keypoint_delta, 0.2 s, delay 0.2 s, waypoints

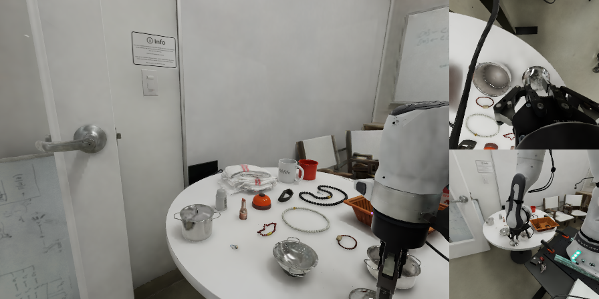R 301 357 345, 2 100 0, -65 1 -76, 33. Camera 403, 0 25 97, 100 -1 0

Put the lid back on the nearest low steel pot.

R493520501497501505491500498
